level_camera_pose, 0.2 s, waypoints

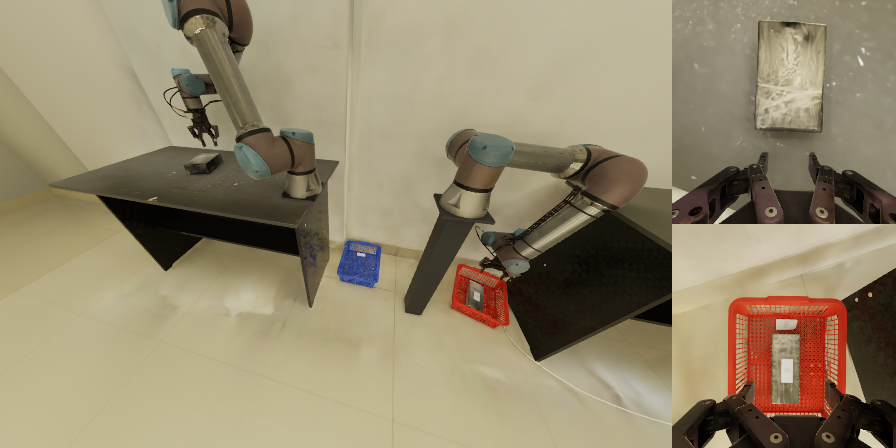R 878 893 653, -1 100 0, 84 0 -54, 88. L -693 302 1079, 0 100 0, -100 0 -9, 55. Camera 1112, 0 62 78, 100 0 0
R719723413499600500584500446088 L327575520500600500400500491055

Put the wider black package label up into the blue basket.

R719723413500600500584500445088 L327589519500600500400500495055
